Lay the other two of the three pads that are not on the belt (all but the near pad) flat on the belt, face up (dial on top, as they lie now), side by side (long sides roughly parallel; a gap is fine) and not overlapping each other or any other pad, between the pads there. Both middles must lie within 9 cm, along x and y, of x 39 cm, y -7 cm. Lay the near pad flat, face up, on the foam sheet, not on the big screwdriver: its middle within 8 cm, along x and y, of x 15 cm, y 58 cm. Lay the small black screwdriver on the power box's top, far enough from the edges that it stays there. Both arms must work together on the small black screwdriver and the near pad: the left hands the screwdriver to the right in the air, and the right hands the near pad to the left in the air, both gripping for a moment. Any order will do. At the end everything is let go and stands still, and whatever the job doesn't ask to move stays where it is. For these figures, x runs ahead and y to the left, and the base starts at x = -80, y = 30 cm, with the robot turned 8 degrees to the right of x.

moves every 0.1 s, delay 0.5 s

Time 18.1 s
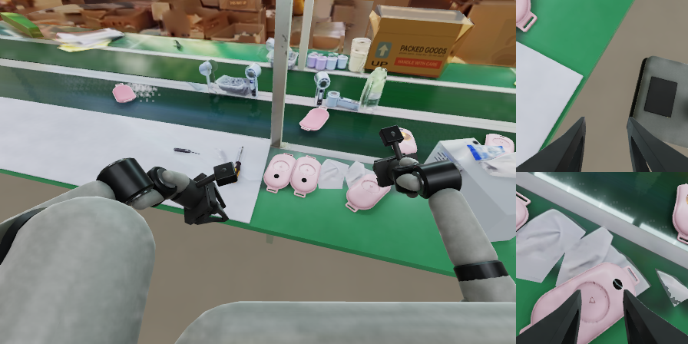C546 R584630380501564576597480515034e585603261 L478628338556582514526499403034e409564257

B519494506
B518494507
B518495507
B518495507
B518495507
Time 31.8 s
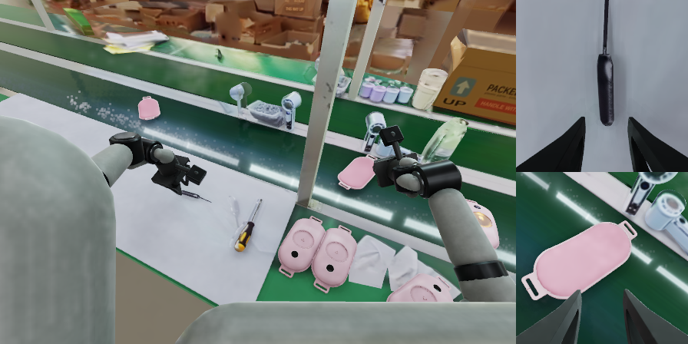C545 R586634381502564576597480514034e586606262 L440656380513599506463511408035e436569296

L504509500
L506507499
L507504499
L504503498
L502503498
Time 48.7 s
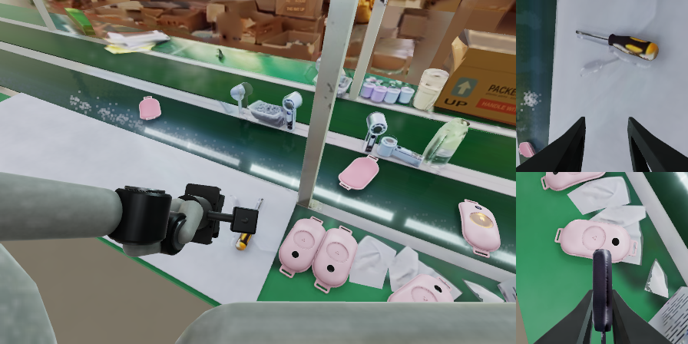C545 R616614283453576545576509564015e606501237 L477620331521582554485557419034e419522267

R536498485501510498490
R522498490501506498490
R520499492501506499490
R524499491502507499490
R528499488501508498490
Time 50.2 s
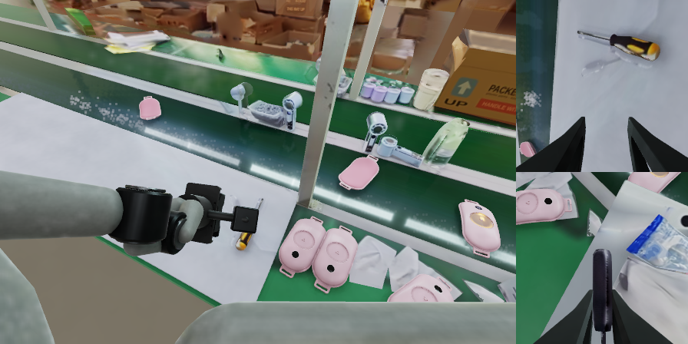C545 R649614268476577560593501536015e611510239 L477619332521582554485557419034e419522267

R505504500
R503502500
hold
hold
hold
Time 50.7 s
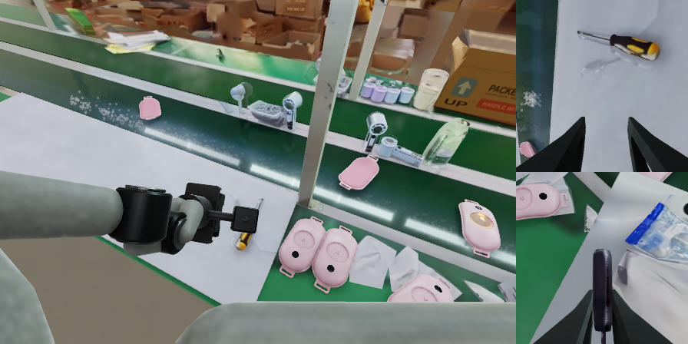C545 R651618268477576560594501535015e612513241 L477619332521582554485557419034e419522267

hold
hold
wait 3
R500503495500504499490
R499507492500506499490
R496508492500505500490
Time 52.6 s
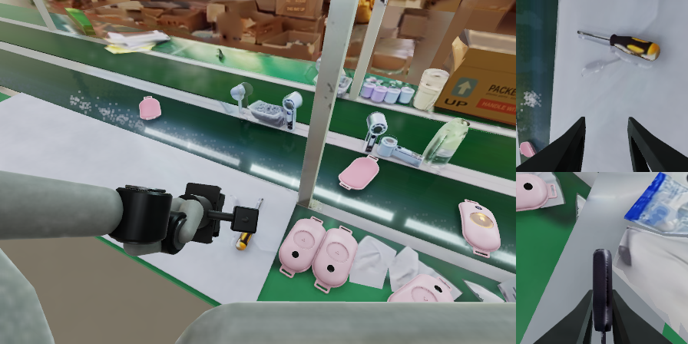C545 R651625265483576563596499527014e615519243 L477619332521582554485557419034e419522267

hold
hold
hold
hold
hold
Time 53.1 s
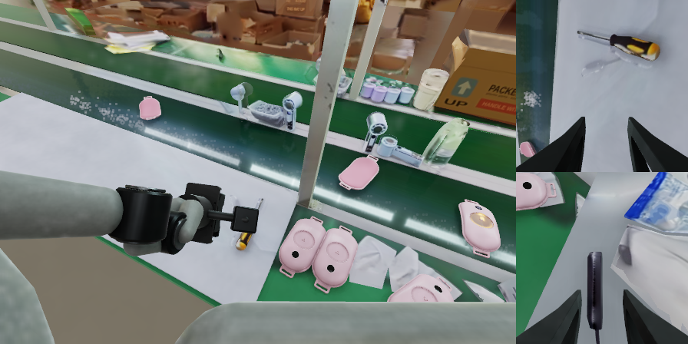C545 R651625265483576563596499527034e615519243 L477619332521582554485557419034e419522267

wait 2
R499484500
R499469500499499500500
R494461506498492500540
R490462512497486499540
R483475517497483499540
R481486515496482498522
R480490515496482498510
R481490517497482498500
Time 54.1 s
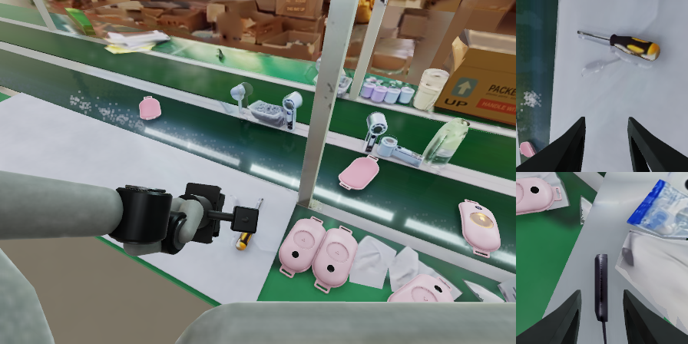C545 R650619264482577561596500529041e612514241 L478619332521582554485557419034e419522267

R483490515496482497500
R481491515496481497500
R480492515497481497500
R482494515497481496500
R482497515497481496500
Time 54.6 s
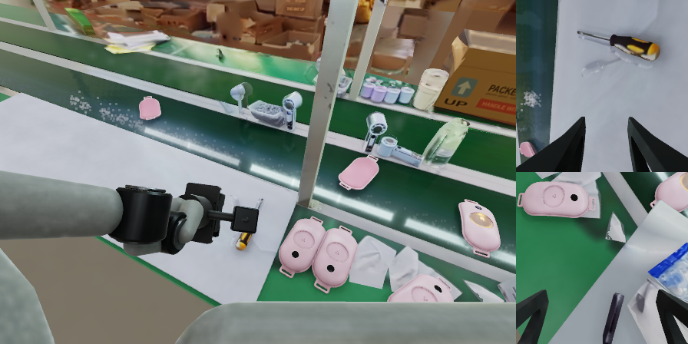C545 R641610273466581547581500559089e607503239 L477619332521582554485557419034e419522267

R481499516497481496500
R481503515497481496500
R482505515497481496500
R482509515498481496500
R479512517498481496500
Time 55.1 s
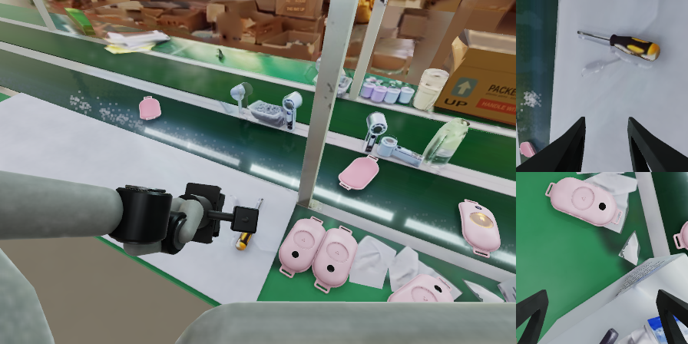C545 R632608280459586531560499580089e605500239 L477619332521582554485557419034e419522267

R479516517499481496500
R480518518500481496500
R480523517499481496500
R479525518499481496500
R479526517500482496500
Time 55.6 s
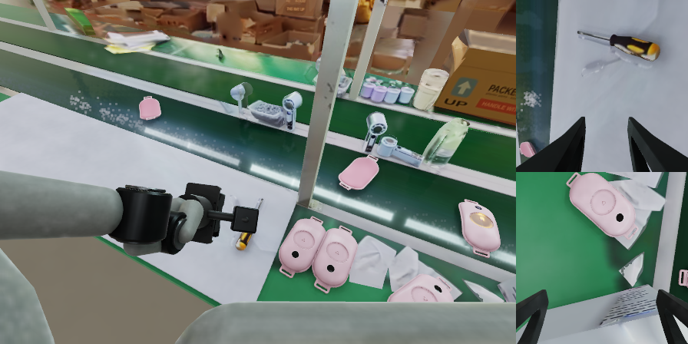C545 R623611287459590511527500596089e607501241 L477619332521582554485557419034e419522267

R479527516500482496500
R486517511501489498500
R485517511501488498500
R486523513501484496500
R486517512501488498500
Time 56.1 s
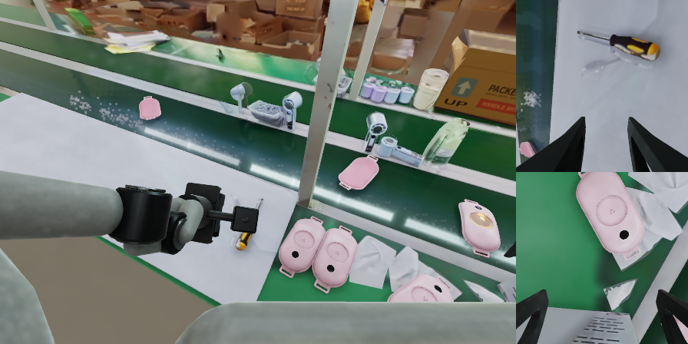C545 R615621295464593499497500600089e612508245 L477619332521582554485557419034e419522267

R483518509500489499500
R489519511500487496500
R488517512501488497500
R492517506500493498500
R497516505500495498500
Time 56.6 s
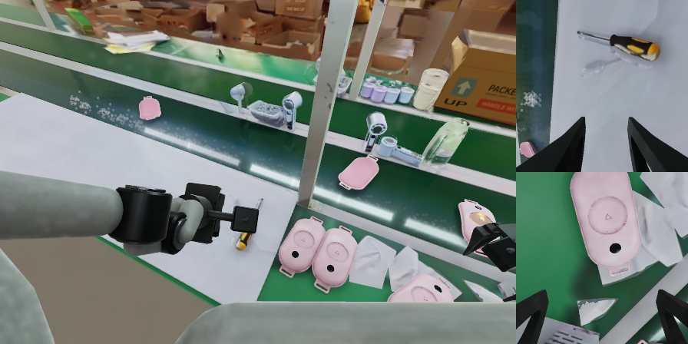C545 R608632302470595493473499596089e617517250 L477619332521582554485557419034e419522267

R496514504500496499500
R500512503500497498500
R501509504500498498500
R502507504500498498500
R502507503
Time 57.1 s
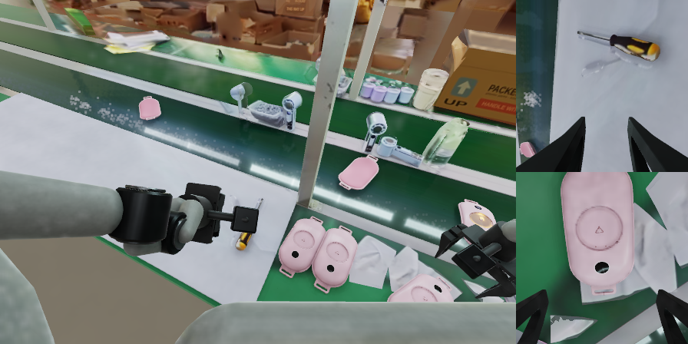C545 R602641306475596489457499590089e620527253 L477619332521582554485557419034e419522267

R502507503500498498500
R502507503
R502505503
R503502502
R504500502
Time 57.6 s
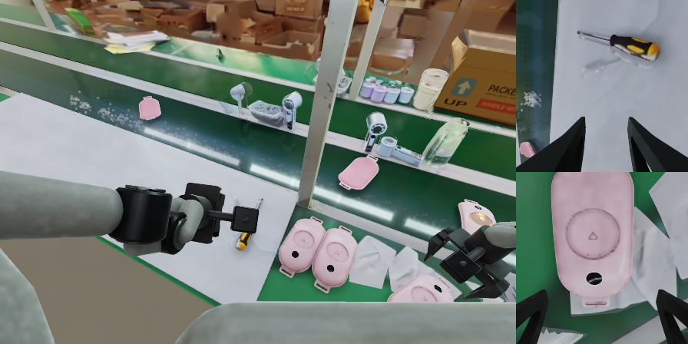C545 R600646307476596488453499588089e621532255 L477619332521582554485557419034e419522267

R505499503
R505499503
R503499502
hold
hold
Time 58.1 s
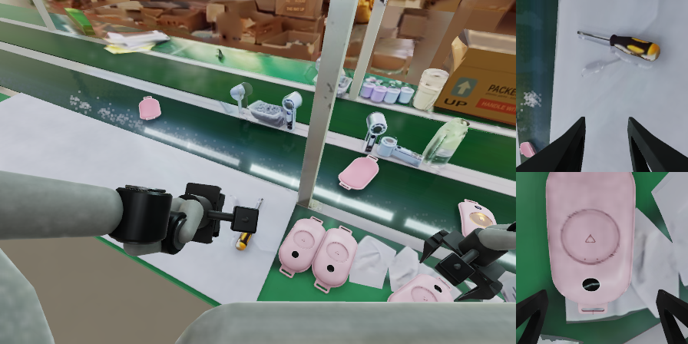C545 R599649307476596487452499588089e621535255 L477619332521582554485557419034e419522267

R502509497
R503517494
R501519492
R498516495
R498513498
R498510500
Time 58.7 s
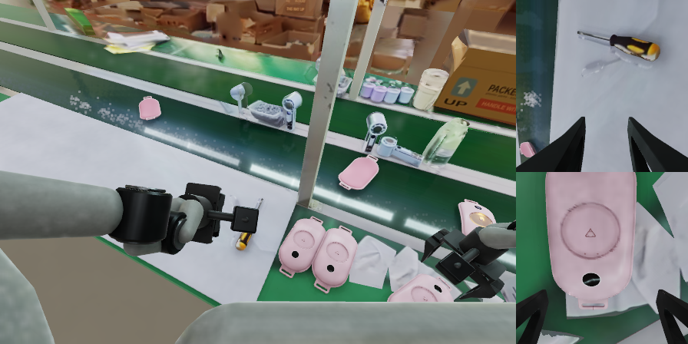C545 R601649307478597487451500587089e621536256 L477619332521582554485557419034e419522267

R498506501
R499505502
R499506502
R499507502
R499507500
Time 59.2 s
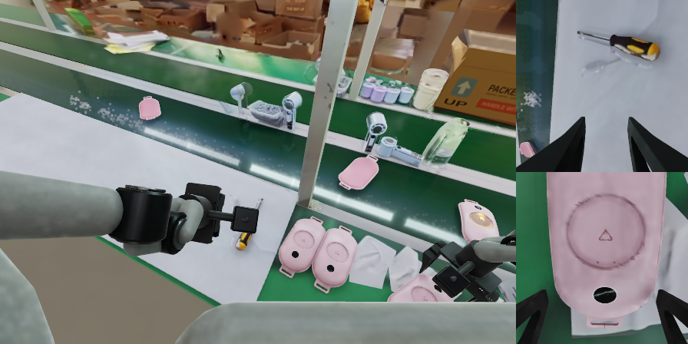C545 R602658304478597486451501587089e622541256 L477619332521582554485557419034e419522267

R498505500
R498502501
R499500501501500500476
R500499501501500500476
R499499501501500500478
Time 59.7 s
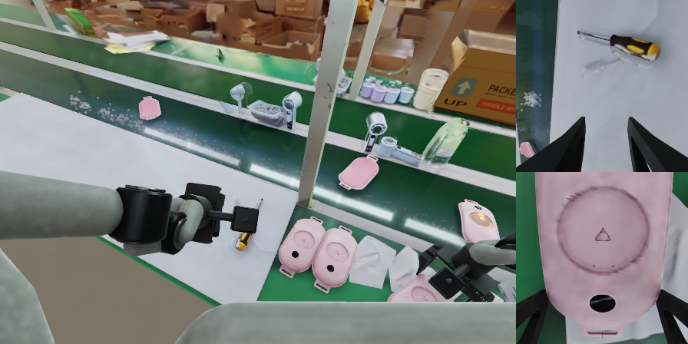C545 R602661305478597487451501587089e622544256 L477619332521582554485557419034e419522267

R500499501501500500478
R500499501501500500478
hold
hold
hold
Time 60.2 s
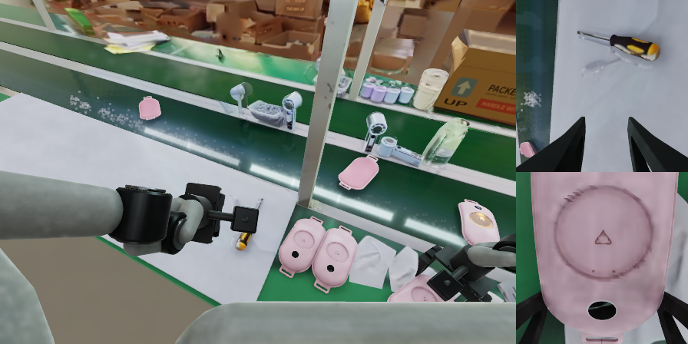C545 R602662305478597487451501587087e622544256 L477619332521582554485557419034e419522267

hold
R500485500 L495503511494502495540
R500471500 L490506521488504490540
R495461505501502500490 L485505526488503490540
R492460510 L486509516488502491522
R489466508500502501490 L491513508488501491510
R484477513499503501490 L494512507489501491500
R478486518499505500490 L499512505489502491500
R470489523499505501490 L501513504489502491500
R475492515500502502490 L501510500492501494500
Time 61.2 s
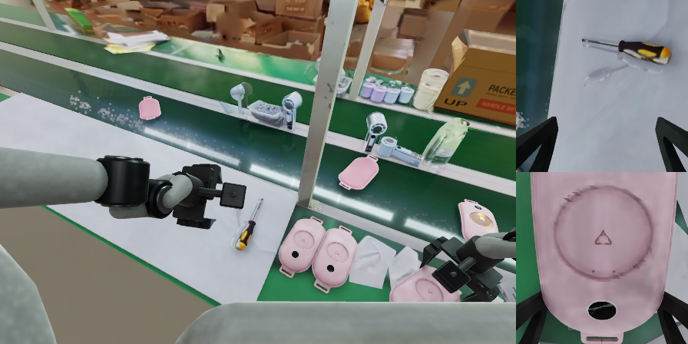C545 R600651307478597490453499588087e622538256 L475620341535585540486547413088e419522268

R477491517500502502490 L504510497492500494500
R475491521499504501490 L508510496491500491500
R467489527500504502490 L509511498490501490500
R474491516501501503490 L505510495492501494500
R475492514500502502490 L509509492492500493500
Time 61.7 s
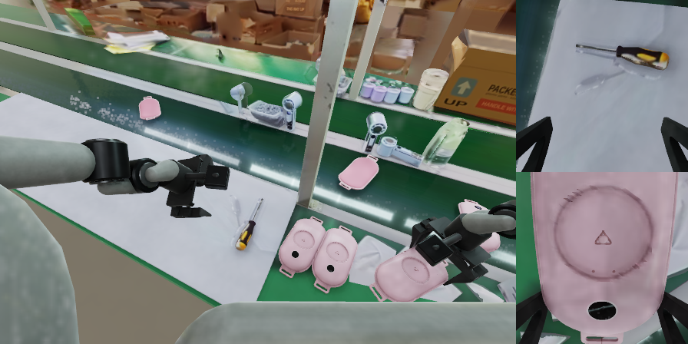C545 R592645314478597490460500591087e621535256 L472623347546584528490536407089e419526272

R473491518499505501490 L514509491491500490500
R463489524500504502490 L515511490490500490500
R472490515 L510510491493500494500
R473492512500502502490 L513508489493499493500
R470493514500505501490 L517507488491499490500
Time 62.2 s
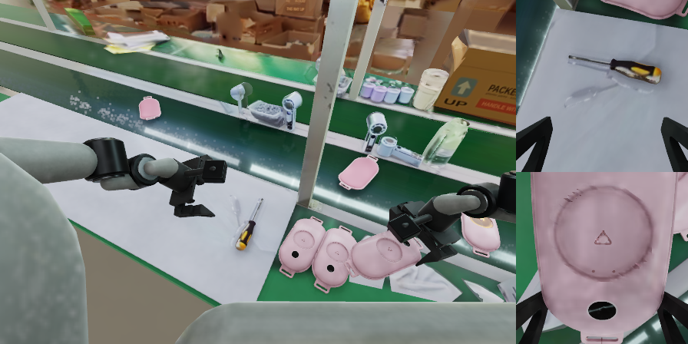C545 R583643323477597492466500594087e621541259 L475625347556581517492526404089e419530275

R460491517501505502490 L520510485490499489500
R470492509 L513509488493500493500
R472494505499502501490 L513508488493499493500
R467496504498504500490 L517507489492498491500
R455494507500504502490 L521510485491499489500
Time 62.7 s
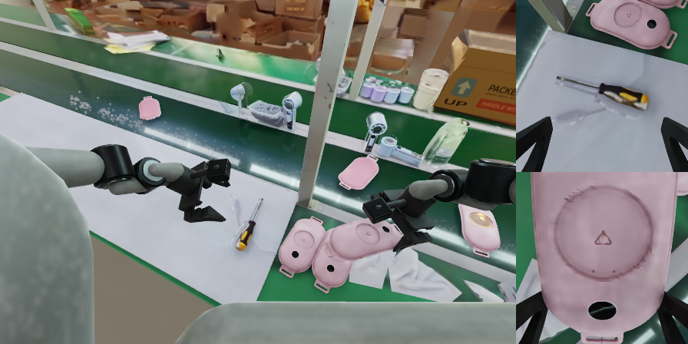C545 R572641332477597494475500597087e620548263 L481626344567574509496516401089e419534277

R466493504500501503490 L514509488493499493500
R471495500500502502490 L505506493496499497500
R467497498499505501490 L500503496
R458497497499505502490 L500503496
R466494499500502502490 L500504496
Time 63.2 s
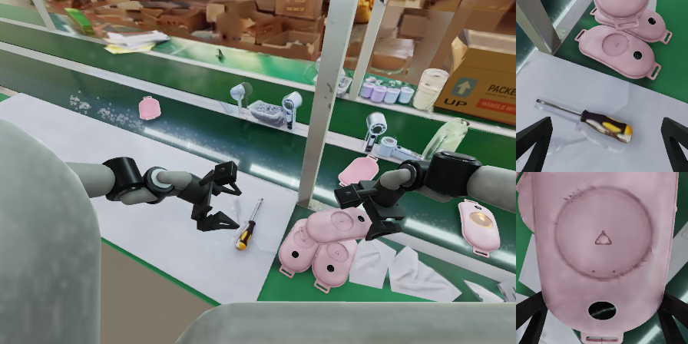C545 R558639338477597497485500599087e616557269 L489629340577564502499505400089e420539279

R475494500501501501490 L500504496
R478496500501502501490 L500503497
R476496499501502502490 L499501498
R480496499
R484496500500500501490
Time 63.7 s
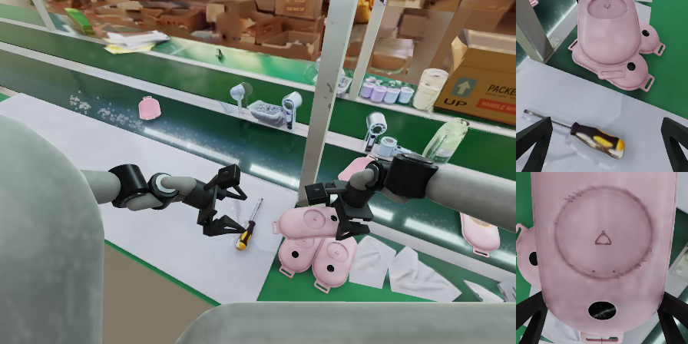C545 R544640338476597498494501600087e611565275 L491630338579561500499501400089e420542280

R486496500500501501490
R487496500
R489498499
R489497500500500501490
R491497500500501500490
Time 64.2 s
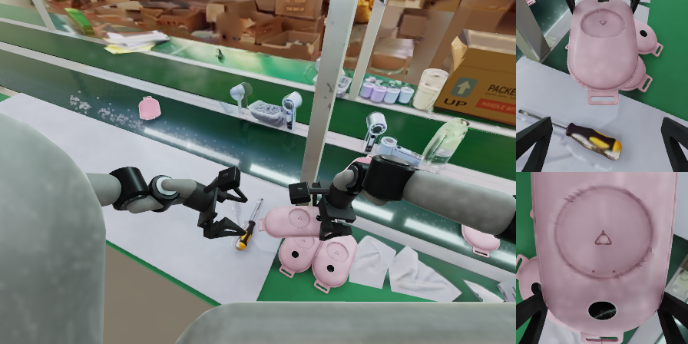C545 R535640338476597500499500600087e607570278 L492631337580560500500500400089e420542279

R493498500
R495498500
R498498501
R498498500
R498498500
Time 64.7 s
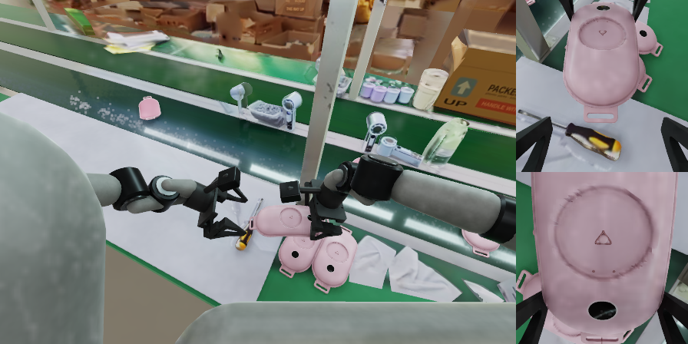C545 R531639338475597500502500600087e604571280 L492631337580560500500500400089e420543279

R498498500
hold
hold
hold
hold
L508510502500501500500
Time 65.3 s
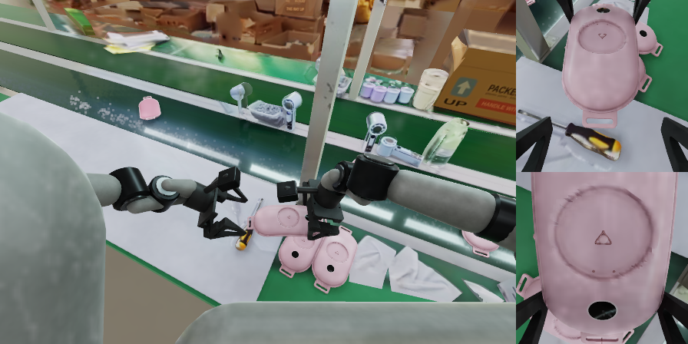C545 R529639338475597501502500600087e603572281 L492631337580560500500500400089e420544280

L515519504500502499500
L517520503
L518513500
L515508502
L514506503
L510506502
L508504502
L507502502
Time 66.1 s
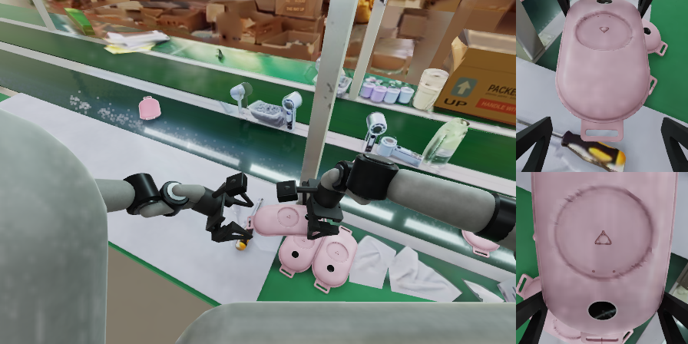C545 R529639338475597501502500600087e603572281 L496637338581559498498498400089e422548283

L507501502
L508500501
L507500500
L505500500
L504500500
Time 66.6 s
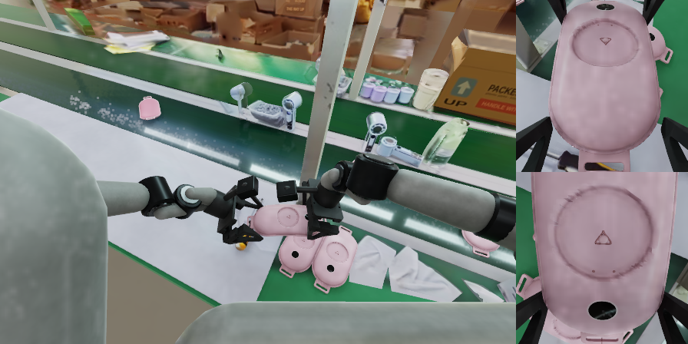C545 R529639338475597501502500600087e603572281 L502639338581559498498499400089e424551285

L503500500501501500476
L502500500501501500476
L502500500501501500480
L503499499501501500480
L503499499501501500480
